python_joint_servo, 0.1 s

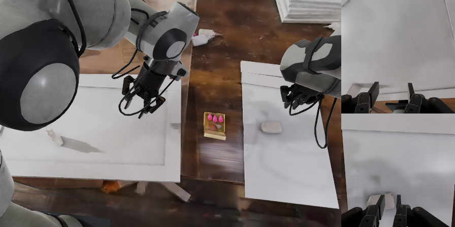R joints 27 9 -37 -139 10 145 -18, 487 -375 112, 1 0 -100, 1 -100 0, 23. L joints -14 20 -13 -119 12 103 -11, 395 138 116, -43 36 -82, -42 -89 -17, 50. Camera 2 11 865, 47 1 -88, 11 -99 4
right.servo_j([0.479, 0.154, -0.649, -2.421, 0.168, 2.528, -0.314])
right.gripper.move(0.023)
left.servo_j([-0.244, 0.356, -0.221, -2.069, 0.206, 1.803, -0.198])
left.gripper.move(0.050)

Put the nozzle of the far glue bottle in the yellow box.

left.servo_j([-0.213, 0.301, -0.205, -2.137, 0.231, 1.743, -0.107])
